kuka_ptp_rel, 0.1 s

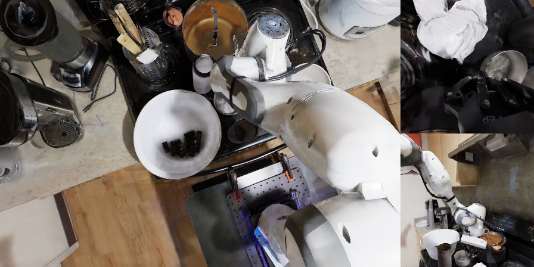R joints 10 20 -16 -130 19 141 -58, 506 -34 73, -10 13 -99, -58 79 17, 4. Camera 351 167 916, 6 -3 -100, -37 -93 0

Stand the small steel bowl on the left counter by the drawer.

PTP_REL {A1 0.09, A2 -0.39, A3 -0.15, A4 -0.07, A5 -0.19, A6 -0.30, A7 0.17}
GRIP(0.4)
